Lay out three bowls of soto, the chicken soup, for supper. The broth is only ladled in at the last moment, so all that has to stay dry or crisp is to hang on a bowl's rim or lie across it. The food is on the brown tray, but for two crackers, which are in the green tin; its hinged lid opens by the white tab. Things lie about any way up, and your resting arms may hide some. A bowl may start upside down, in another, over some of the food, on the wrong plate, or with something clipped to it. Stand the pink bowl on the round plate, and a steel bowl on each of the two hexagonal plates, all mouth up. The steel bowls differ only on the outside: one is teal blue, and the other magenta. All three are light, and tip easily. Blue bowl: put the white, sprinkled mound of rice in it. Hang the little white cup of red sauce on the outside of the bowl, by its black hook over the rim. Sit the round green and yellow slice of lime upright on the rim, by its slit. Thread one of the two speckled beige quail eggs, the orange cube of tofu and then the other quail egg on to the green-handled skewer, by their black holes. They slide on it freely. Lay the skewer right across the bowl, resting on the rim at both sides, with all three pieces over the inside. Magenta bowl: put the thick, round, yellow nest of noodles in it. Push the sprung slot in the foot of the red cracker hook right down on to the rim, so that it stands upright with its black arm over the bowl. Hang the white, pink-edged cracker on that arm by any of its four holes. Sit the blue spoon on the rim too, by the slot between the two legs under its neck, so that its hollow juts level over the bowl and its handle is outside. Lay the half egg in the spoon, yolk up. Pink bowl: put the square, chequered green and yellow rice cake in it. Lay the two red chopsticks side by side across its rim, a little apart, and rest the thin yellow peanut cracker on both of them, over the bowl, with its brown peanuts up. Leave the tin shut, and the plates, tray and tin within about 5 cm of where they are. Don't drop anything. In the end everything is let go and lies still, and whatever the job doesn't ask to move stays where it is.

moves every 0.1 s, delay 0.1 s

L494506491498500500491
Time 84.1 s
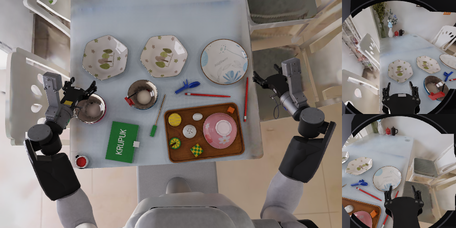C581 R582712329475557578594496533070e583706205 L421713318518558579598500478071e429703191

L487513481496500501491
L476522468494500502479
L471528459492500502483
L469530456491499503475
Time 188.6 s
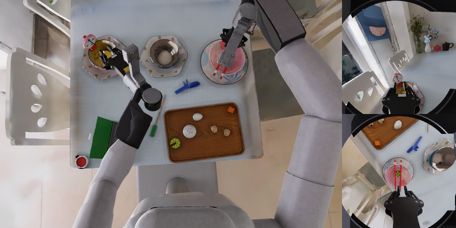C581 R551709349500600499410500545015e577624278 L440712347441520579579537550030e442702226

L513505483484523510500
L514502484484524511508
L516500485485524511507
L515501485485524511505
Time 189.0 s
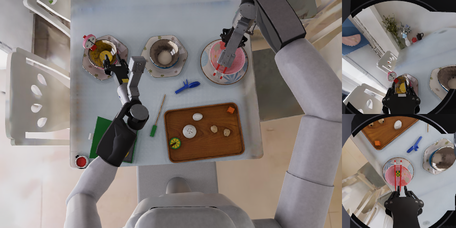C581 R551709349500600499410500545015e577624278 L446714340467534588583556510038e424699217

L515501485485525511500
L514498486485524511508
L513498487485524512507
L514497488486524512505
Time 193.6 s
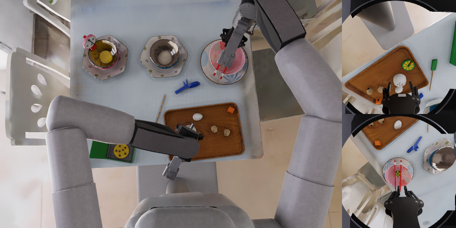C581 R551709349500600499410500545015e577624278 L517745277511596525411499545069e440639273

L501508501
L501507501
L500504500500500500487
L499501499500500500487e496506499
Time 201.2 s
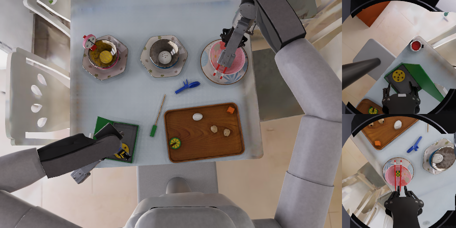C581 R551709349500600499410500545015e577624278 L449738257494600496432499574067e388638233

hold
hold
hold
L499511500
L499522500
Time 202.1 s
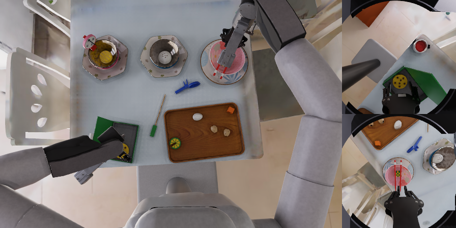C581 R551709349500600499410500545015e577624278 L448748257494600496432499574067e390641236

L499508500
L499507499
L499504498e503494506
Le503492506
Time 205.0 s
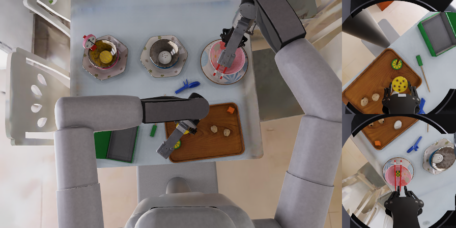C581 R551709349500600499410500545015e577624278 L511742280494600495421499561059e444639273

hold
L500506500501499499490
L499513500
L499516497
L500516498
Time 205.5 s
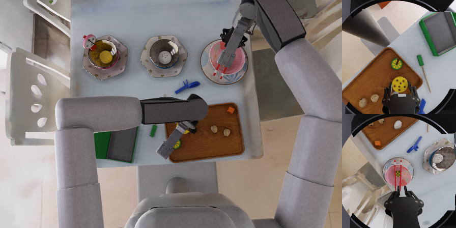C581 R551709349500600499410500545015e577624278 L511746281495600496420499560059e444641273

L500512499
L500508498
L500504499e498509499
L500502499e498507499
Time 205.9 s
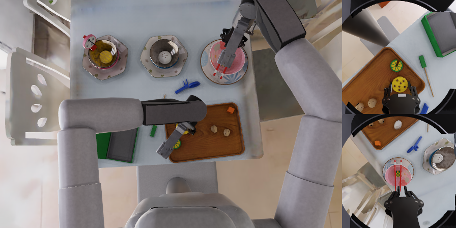C581 R551709349500600499410500545015e577624278 L510749281495600496420498561059e445644273

L501501499500500500514
L501500500501500500512
L500500500501500500510
hold
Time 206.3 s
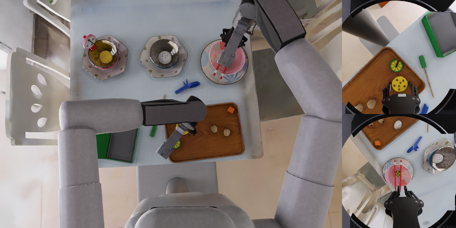C581 R551709349500600499410500545015e577624278 L510749281495600497420498560069e444645273

hold
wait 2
L501491500
L501482500
L502471503
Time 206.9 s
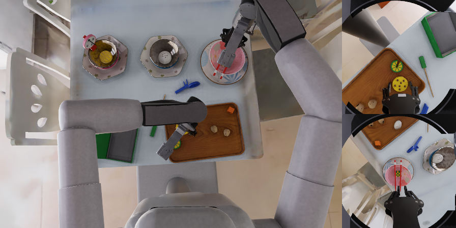C581 R551709349500600499410500545015e577624278 L511746280495600496420498560070e444643273

L502465504
L502458504
L502454504
L496449504501498498500
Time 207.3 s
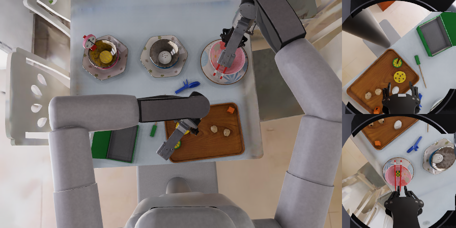C581 R551709349500600499410500545015e577624278 L511731280495600496420498560070e440632272

L490445503501495497500e481450490
L475447501502489495500e463449481
L462451500503484494500
L447471496502479491484
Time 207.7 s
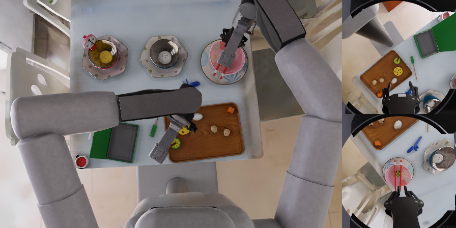C581 R551709349500600499410500545015e577624278 L502710280503600496412504547070e426618264

L440488494502476489484
L435497489501475489479
L436499489501474488487
L437499489501474488481
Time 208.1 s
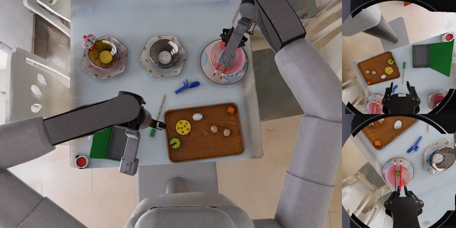C581 R551709349500600499410500545015e577624278 L477707277518598503403518515045e397621240

L437499490501474488487
L437499490501474488481
L437500490501473487487
L438500490501473487482
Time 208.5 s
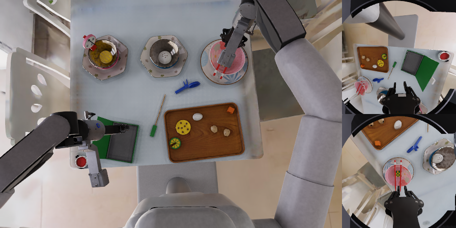C581 R551709349500600499410500545015e577624278 L450706273531594514408534480022e383635203

L437500491501473488488
L439501493501475489484
L441503494502478490489e518504451
L457508495501487494500e510493473
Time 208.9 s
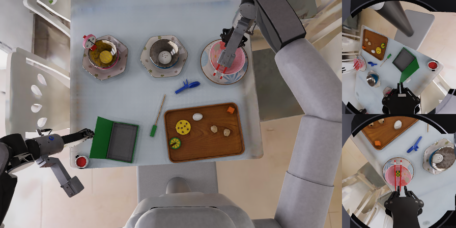C581 R551709349500600499410500545015e577624278 L427707270540587529426549453000e387646175

L470514493499494499500
L488508497
L496503498
hold
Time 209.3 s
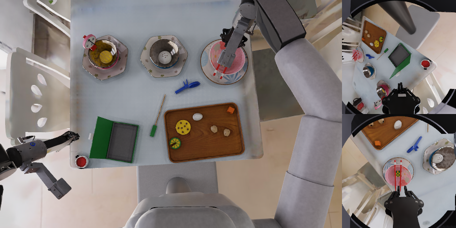C581 R551709349500600499410500545015e577624278 L419710268538587530429549449000e389645170

hold
L503511501
L505522503
L506525503
L506523503e494491512
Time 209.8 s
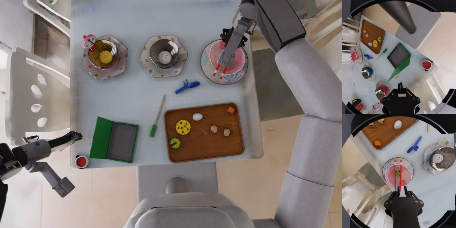C581 R551709349500600499410500545015e577624278 L420717269538587530429549449000e388645171

L505518502e494489511
L504515499
L515503498497501499500
L527493495495501498500
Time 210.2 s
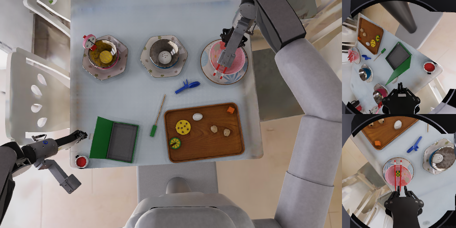C581 R551709349500600499410500545015e577624278 L423722270539587529430549448000e386643175

L536489494494503498500
L539489494493503499500
L541495494493503499500e491488525
L542501494494503498500e491488529
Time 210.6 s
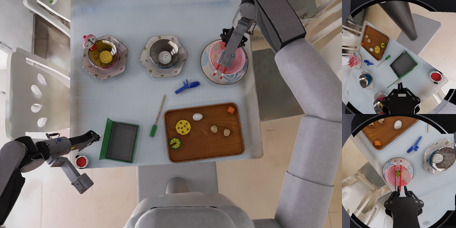C581 R551709349500600499410500545015e577624278 L438718268541589520430545445000e384640182

L540512492492503498500
L538518492492504498500
L535524492492504498500
L532528493492503498500
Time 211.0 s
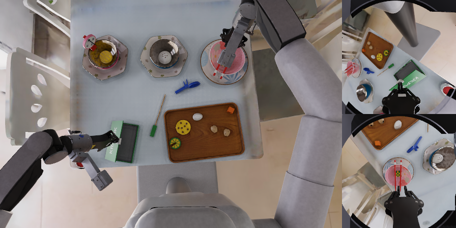C581 R551709349500600499410500545015e577624278 L453724266545589510429542443000e381637197

L528532493491503499500
L527533492491503499500
L520529493492502499500
L512525494493502499500
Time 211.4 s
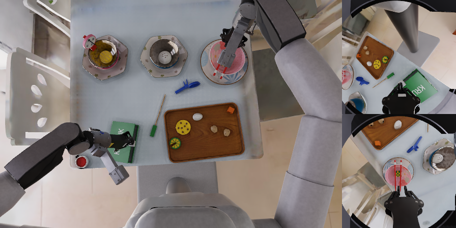C581 R551709349500600499410500545015e577624278 L464736263547588498428537441000e382638214

L505519497496501499500
L503513497497501499500
L502511497
L502510499498501500500
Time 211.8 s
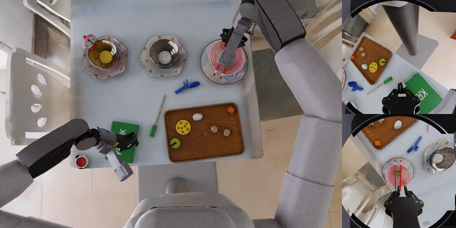C581 R551709349500600499410500545015e577624278 L466742263548587494428536440000e384639221

L501507498
L501503499e500504499
Le499504497
hold
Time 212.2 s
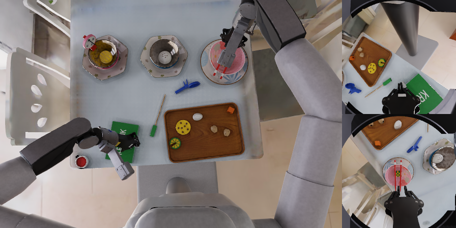C581 R551709349500600499410500545015e577624278 L466743263548587493428535440000e384640223

hold
hold
hold
R492504486500500500511 L495490500
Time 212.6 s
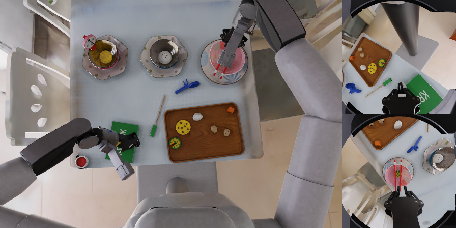C581 R551709349500600499410500545015e578623277 L466743263548587493428535440000e384640221

R485507473500500500511 L491479500
R477510455499499500526 L493474504
R471512445500500500520 L495476505
R467515439500499500532 L498486504
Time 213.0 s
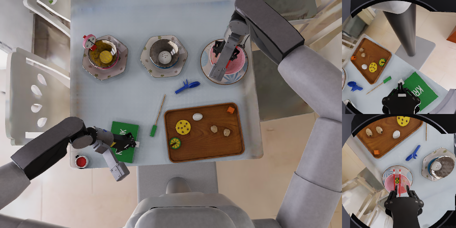C581 R541714334500600500411500546042e584618274 L462736262547588491427533440000e383639217

R468516438499498500522 L500494503
R469520439499499500519e510504498 L501497502
R469523440500499499509e505510501 L502497501
R466527438498499501505 L502498501
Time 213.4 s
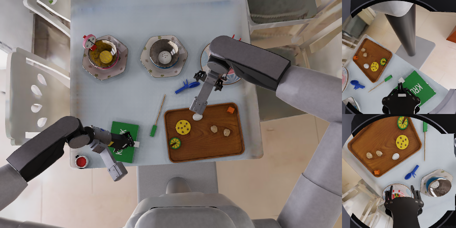C581 R529722310501600501411500546069e587616273 L462735262547588492428534440000e382638216

R466529439 L502498502
R469530442 L501498502
R470529443 L501498502
R477523456e485523509 L502498502
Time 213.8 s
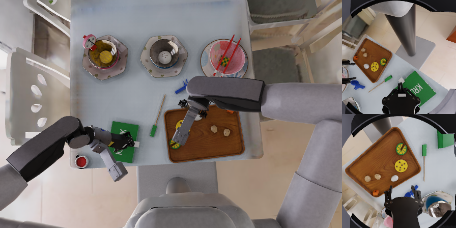C581 R516733288500600500411500546070e583621276 L462735262548588492428534440000e382638216

R483516467e489521506 L502498501
R491508482 L501498502
R497503492 L501498502
L502498501
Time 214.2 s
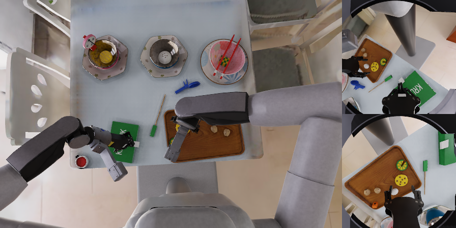C581 R512737280500600499411501545070e579627278 L462735262548588492428534440000e382638216

L502498502
L501498502
L501498502
L502498502
L502498502
L501498502
L501498501
L502498502
L502498502
L501498502
R499511500 L501498501
R499522500 L502498502
R501525499 L502498502
R502522498 L501498502
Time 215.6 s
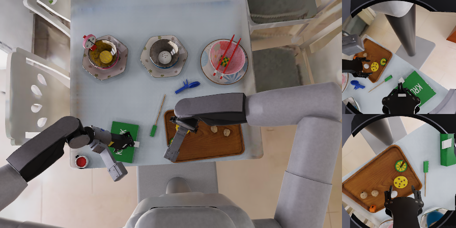C581 R511743280499600499411500545070e578630278 L462735262548588492428534440000e382638216

R501517499 L501498501
R501513499 L502498502
R501509499 L502498502
R501507499 L501498502
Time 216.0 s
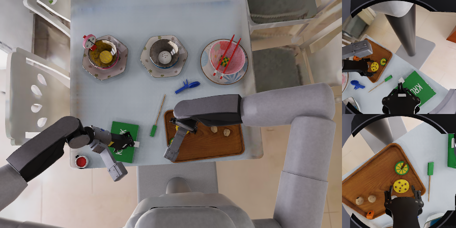C581 R511748280499600499411500545070e576634279 L462735262548588492428534440000e382638216

R501504500500499499493e501508500 L502498501
R501501500500499499493e502506500 L502498502
R499500499500500500460 L501498502
R500500500500501500460 L501498502
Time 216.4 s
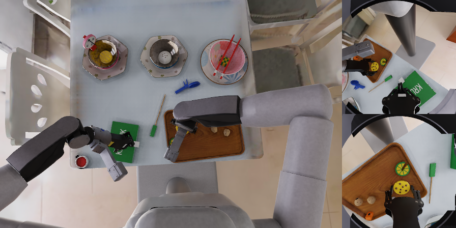C581 R511749280500600499410500544059e576635279 L462735262548588492428534440000e382638216

R501500500500500500460 L502498502
R501500500500500500460 L502498501
R500500500500500500460 L501498501
L501498502
